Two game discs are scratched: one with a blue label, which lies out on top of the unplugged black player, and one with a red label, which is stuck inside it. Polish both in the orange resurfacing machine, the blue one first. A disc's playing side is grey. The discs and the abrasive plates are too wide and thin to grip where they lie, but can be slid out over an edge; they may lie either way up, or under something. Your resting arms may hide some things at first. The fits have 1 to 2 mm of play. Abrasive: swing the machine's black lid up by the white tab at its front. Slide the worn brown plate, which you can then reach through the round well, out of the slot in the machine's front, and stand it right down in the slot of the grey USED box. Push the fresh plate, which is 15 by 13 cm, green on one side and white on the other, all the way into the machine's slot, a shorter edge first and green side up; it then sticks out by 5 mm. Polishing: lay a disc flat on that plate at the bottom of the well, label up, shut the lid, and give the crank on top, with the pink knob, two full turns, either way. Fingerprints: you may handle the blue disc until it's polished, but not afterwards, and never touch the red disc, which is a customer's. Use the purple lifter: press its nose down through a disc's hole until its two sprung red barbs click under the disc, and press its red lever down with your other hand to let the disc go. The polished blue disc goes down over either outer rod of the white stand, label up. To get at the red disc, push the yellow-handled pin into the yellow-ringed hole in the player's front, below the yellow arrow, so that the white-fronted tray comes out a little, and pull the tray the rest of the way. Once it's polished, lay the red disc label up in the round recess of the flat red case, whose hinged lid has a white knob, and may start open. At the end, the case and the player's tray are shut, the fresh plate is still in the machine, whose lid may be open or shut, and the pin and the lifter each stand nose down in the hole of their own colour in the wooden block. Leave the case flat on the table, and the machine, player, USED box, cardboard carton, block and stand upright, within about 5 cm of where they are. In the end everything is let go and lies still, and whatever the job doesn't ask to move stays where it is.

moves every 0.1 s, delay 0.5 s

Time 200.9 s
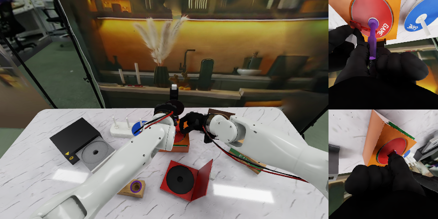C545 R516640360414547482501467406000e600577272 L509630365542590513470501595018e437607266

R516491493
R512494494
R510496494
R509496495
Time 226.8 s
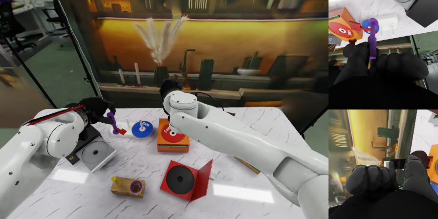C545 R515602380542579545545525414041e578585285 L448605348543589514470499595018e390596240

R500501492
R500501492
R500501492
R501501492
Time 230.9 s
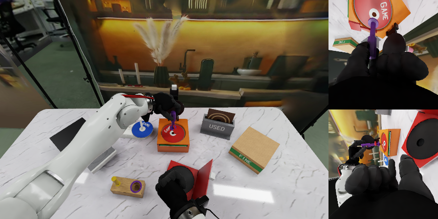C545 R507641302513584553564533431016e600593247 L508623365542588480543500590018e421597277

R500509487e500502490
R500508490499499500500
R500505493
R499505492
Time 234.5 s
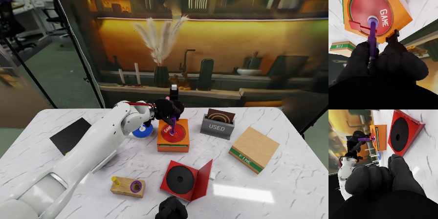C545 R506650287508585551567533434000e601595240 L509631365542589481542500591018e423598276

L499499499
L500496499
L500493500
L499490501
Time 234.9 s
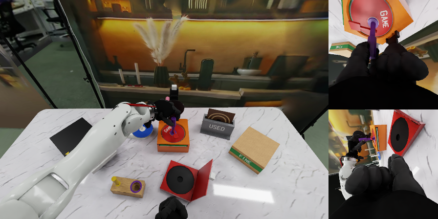C545 R506650287508585551567533434000e601595240 L509632365542589481542500591018e423598275

L499488501
L499486501
L500484501
L500483502
L499488502
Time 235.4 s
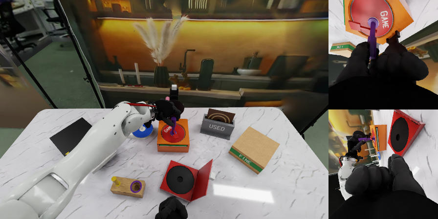C545 R506650287508585551567533434000e601595240 L509631365541589480542501591018e423598276

L499493502
L499497502
L499497502
L499497502
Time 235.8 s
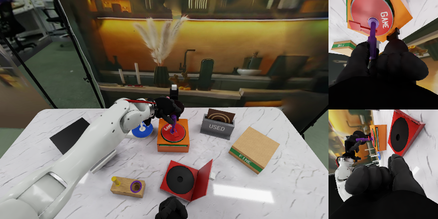C545 R506650287508585551567533434000e601595240 L509627364541589480543501590018e422597276

L499497501
L499498501
hold
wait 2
L500491495
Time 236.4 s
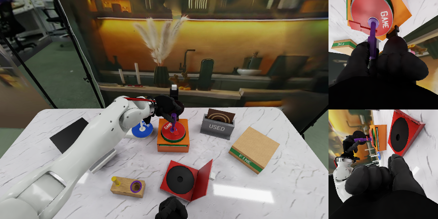C545 R506650287508585551567533434000e601595240 L509625365541589480542501591018e422597276

L501484489500502500490
L502491477501504499490
L502502468501505500490
L502509463499506500490
L503508462499507500490
L502508462500507501490
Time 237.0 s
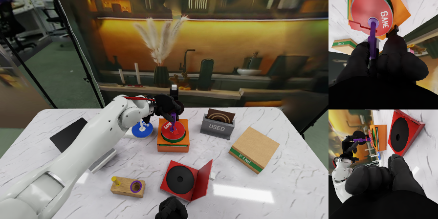C545 R506650287508585551567533434000e601595240 L509622363541589480543500590018e420598275

L503508462500506500490
L504506462499507500490
L504505461499509500490
L503504462500509500490
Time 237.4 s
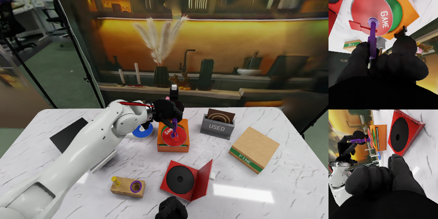C545 R506650287508585551567533434000e601595240 L510622350540589477550500587018e416600270

L503504462500509501490
L504503462499511501490
L505503464499511500490
L505513470500513500490
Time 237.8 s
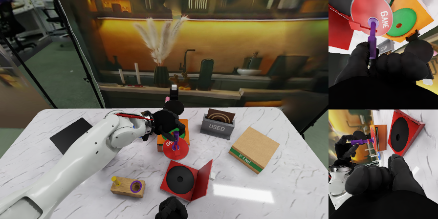C545 R506650287508585551567533434000e601595240 L511624335537589473559500581018e411602264

L505520474499514500490
L502519484499509501490
L501518493500506501490
L502518496500505500490
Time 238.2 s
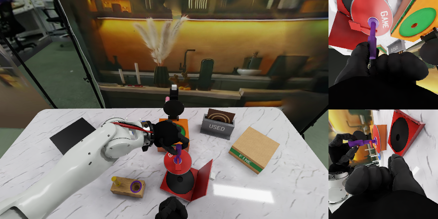C545 R506650287508585551567533434000e601595240 L512625321532589468569501572018e408602260

L502517496499504500490
L502512497499503500490
L502510498
L502509499
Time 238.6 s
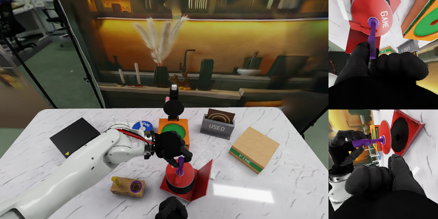C545 R506650287508585551567533434000e601595240 L514632314527589463580501560018e407602260

L501509498
L501509498
L501509498
L501509498
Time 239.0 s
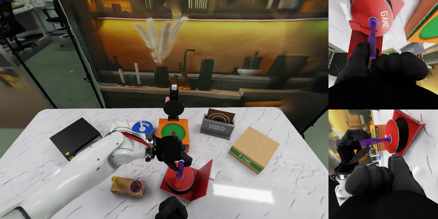C545 R506650287508585551567533434000e601595240 L514637313526589462582501557018e408602260

L501506498
L501503498
L502501498
L501501498
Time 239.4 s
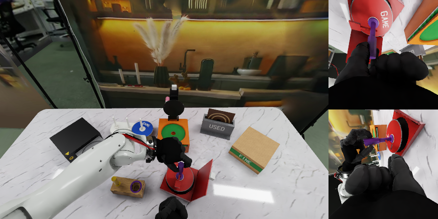C545 R506650287508585551567533434000e601595240 L514640313526589462582501557018e409603260

hold
hold
hold
hold
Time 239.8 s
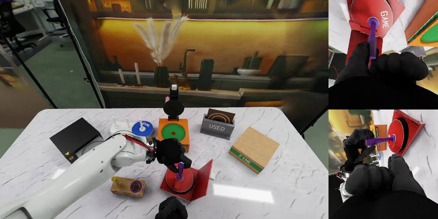C545 R506650287508585551567533434000e601595240 L514641313526589462582501557018e409603259

L501501500
L502502500
L502504500
L501506500
L500507500
L500504500
hold
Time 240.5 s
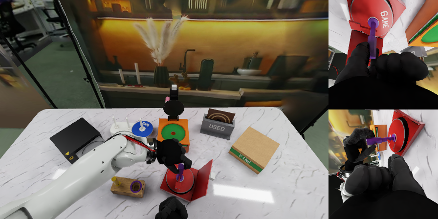C545 R506650287508585551567533434000e601595240 L514642313525589462582501557018e409603259

hold
hold
L500501500
L500502501
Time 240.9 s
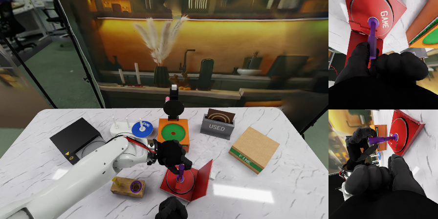C545 R506650287508585551567533434000e601595240 L515644313525589461582501557018e410604259

L500504501
L500506500
L500504500
hold
hold
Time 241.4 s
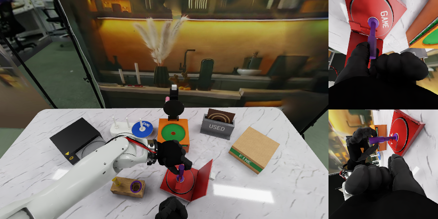C545 R506650287508585551567533434000e601595240 L515644313525589461582501557018e410604259

hold
R502506511
R505512521
R507511528
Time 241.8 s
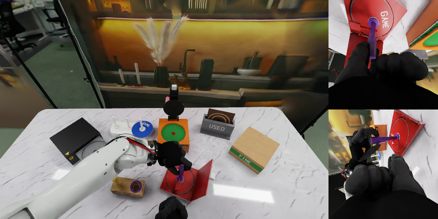C545 R506650287508585551567533434000e601594240 L515646313525589461582501557018e410604259

R507509528
R506507525
R506506523
R504506517
R503506512
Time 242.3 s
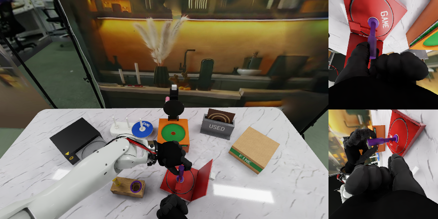C545 R508655293508586550567533434000e601594242 L515646313525589461582501557018e410604259

R500506505
R499507501
R499507499
R499508498
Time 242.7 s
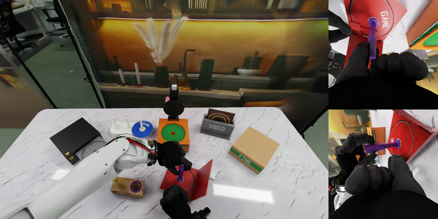C545 R510658301508586551567533434000e600594245 L515646313525589461582501557018e410604259

R499506498
R499503498
R500502498
R500502498
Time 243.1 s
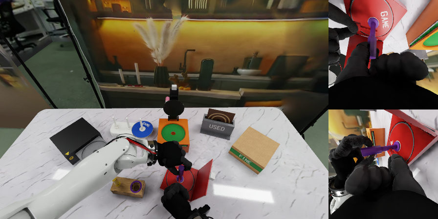C545 R510660302508585552567534434000e599595245 L515646313525589461582501557018e410604259

R500499498 L500496500
R499496498 L500492500
R500492499 L500489500
R500491500 L500487501
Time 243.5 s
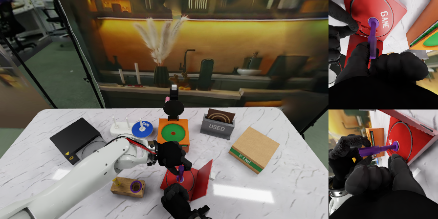C545 R510661302508585552567534434000e599595245 L515646313525589461582501557017e410604259

R500494500 L500490502
R501498501 L501494503
R501491501 L501497503
R501482502 L500497502
R498481493 L500498502
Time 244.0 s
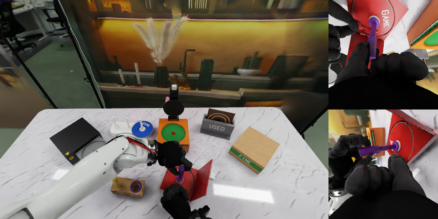C545 R510659301508585551567533434000e600594245 L515644312525589461582502557017e410604259

R496486487 L500498501
R495493484
R496496485e500502490
R496496488e500502490
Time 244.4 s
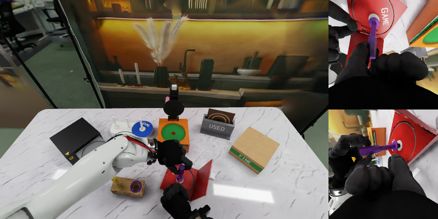C545 R510656301508586551568532434000e601593245 L515643312525589461582502557017e410603259

R497497490
R497497492
R497497493
R497497493
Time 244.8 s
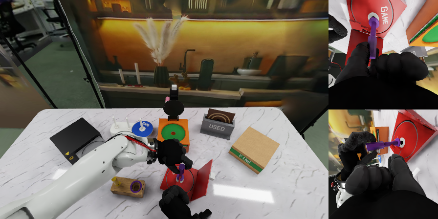C545 R508652296508585552568533434000e601593243 L515642313525589461582501557017e410603259

R497497493
R498497493
R498498495
R499499498
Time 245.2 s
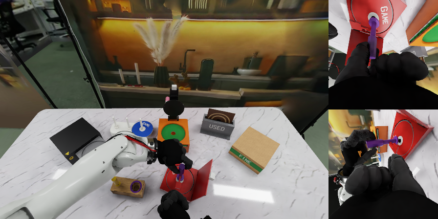C545 R508651292509585551567533434000e601594240 L515642313526589461582501557017e410603259

hold
hold
hold
L496490499
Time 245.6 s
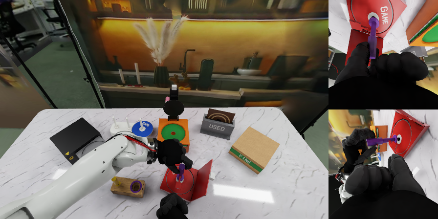C545 R507651290508585551567533434000e601594240 L515642313525589461582501557017e409603259

L493480499501499500490
L481482497501497500490
L470488494500495500490
L469495493500495500490
L470495492500495500490
L467494491499495500490
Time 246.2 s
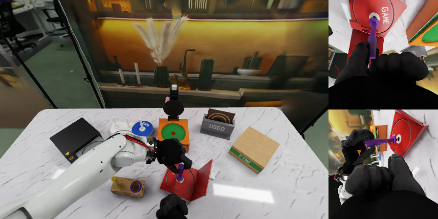C545 R507650290508585551567533434000e601594239 L513638312526589462582501558017e407602258

L467494491499495500490
L467494492499494499490
L466494491499494499490
L466495492499495500490
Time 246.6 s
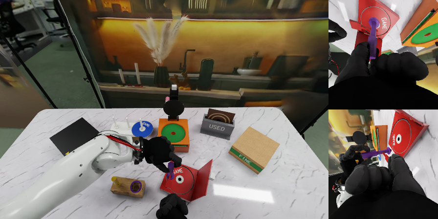C545 R507650290508585551567533434000e601594239 L502634310529589464577501563017e397598252

L467495491500495500490
L468495492500495500490
L471496491499496501490
L480498494499497501490
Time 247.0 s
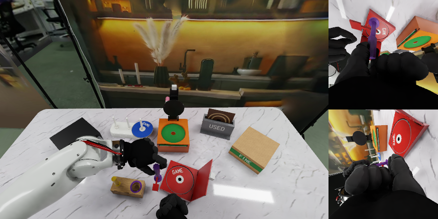C545 R507650290508585551567533434000e601594239 L488631307533588465572501570017e386591243

L485502495499498500490
L486505496499498500490
L486506496499498500490
L491505497
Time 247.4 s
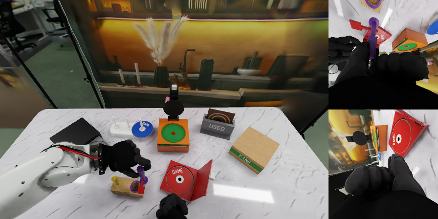C545 R507650290508585551567533434000e601594239 L475628304535588467567501574017e377581236

L495507499
L498508500
L500509499
L501509498
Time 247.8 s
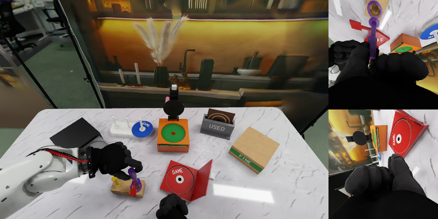C545 R507650290508585551567533434000e601594239 L470629303537587468565501576017e373575233

L500509499
L500508499
L500505499
L501503499
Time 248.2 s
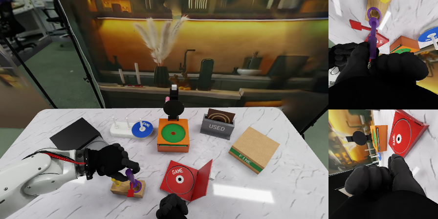C545 R507650290508585551567533434000e601594239 L468631303536588468564501577017e373574232

L501502499
L500502499
hold
hold
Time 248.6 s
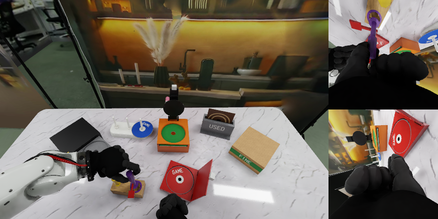C545 R507650290508585551567533434000e601594239 L468634303536587468564501577017e374575232

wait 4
L501501500501499500490
L502503500
L502504500
L501506500
L500505501
L500505501
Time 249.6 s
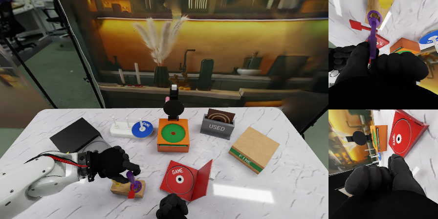C545 R507650290508585551567533434000e601594239 L468635303536588468564501577017e374576232

L500506501
L500504501
hold
hold
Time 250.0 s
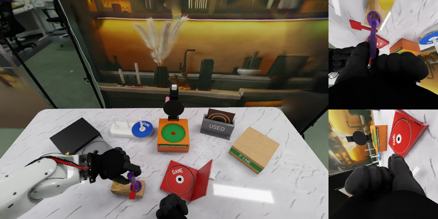C545 R507650290508585551567533434000e601594239 L469636302537587468564501577017e375577232

hold
hold
L500501501
hold
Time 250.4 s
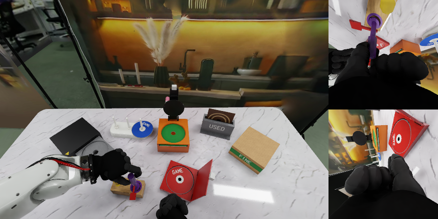C545 R507650290508585551567533434000e601594239 L469638302537587468564501577017e375578232

L500504501
L500507501
L500507500
L500507499
L500507499
L500507500
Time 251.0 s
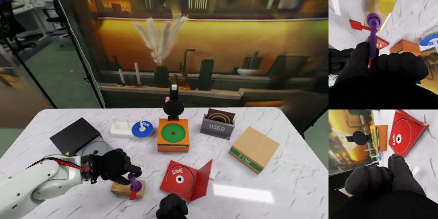C545 R507650290508585551567533434000e601594239 L469639303537588469564501577017e375579232

L500504500
hold
hold
hold
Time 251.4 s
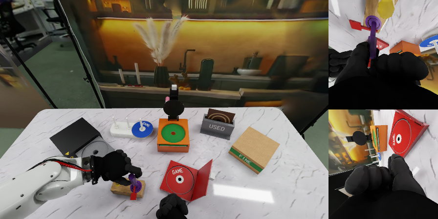C545 R507650290508585551567533434000e601594239 L469641303537588469564501577017e376580232

R499494514500503505500 L500500499500500499514
R497489528499506509500
R497484537500508510500 L499501500500500500496
R496483537501508510500 L499501500500500501504
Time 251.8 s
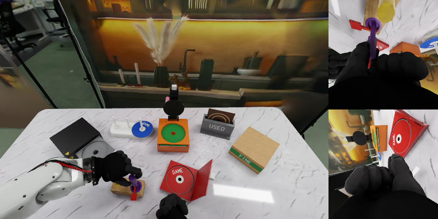C545 R507650290508585551567533434000e601594240 L469642303537588469564501577017e376581232

R496483536501508510500 L500500500500500500511
R497484536500508510500 L500500500500500500505
R499484537500508511500 L500500500500500500515
R501483537500508512500 L500500500500500500515
R502486530500507510500 L500500500500500500507
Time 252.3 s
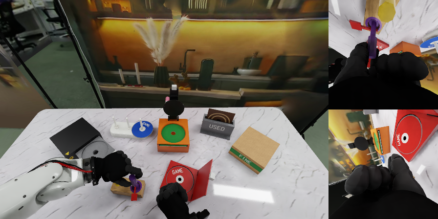C545 R506646301501587549555540426000e599595243 L469642303537587469564501577021e376581231

R506485528500508511500e498501501 L494487505
R511484528499509514500e501500499 L489474510
R519484522499510516500 L486474518502497503500
R524485515498509517500 L486481522502495505500
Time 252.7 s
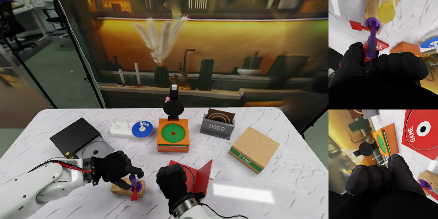C545 R505641314492588547538546420000e597597246 L469642303537587469564500577039e376580232

R529489506498508516500 L487493527503493508500
R533488501499507514500 L487501532504490510500
R523494497498504509500e513490478 L494501522503493506500
R524494495499504509500e512489473 L494502520503493507500
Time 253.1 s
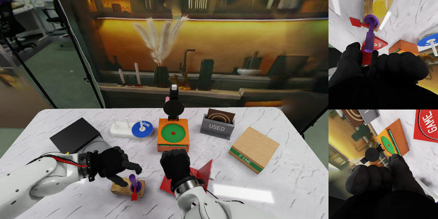C545 R509634325480586547518550415000e598595247 L465635307537588469562501578039e375578233

R532495491498506514500 L491505524503490510500
R528495493498505510500 L495502519503493507500
R527494493498504509500 L495500515503493507487
R531492492498505513500e513477472 L491501516503490510487
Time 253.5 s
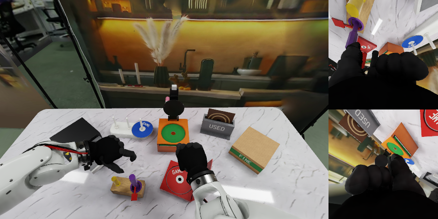C545 R519630326467582547500549413000e605589242 L460634317530593477553505585039e375577235

R528494494499504509500e508483472 L495500511502492507500
R527500487499504508500 L496499509503492507488
R529502481498503510500 L491499510504489511487
R521504485498501506500 L496498506502493507500
